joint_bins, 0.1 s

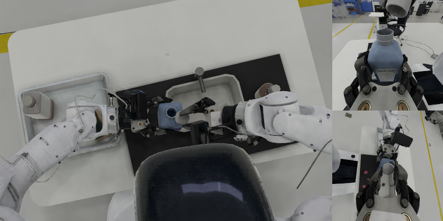R joints -23 -15 9 -136 -48 -24 16, 287 -48 322, 18 83 -53, 93 2 36, 32. L joints 40 -50 -6 -84 62 -37 33, 312 -19 216, -9 -99 -10, -100 9 1, 73. Camera 160 20 1348, 15 -2 -99, -16 -99 0

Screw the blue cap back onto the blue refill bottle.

134 117 130 134 145 121 149 0 128 128 128 128 128 128 128 68
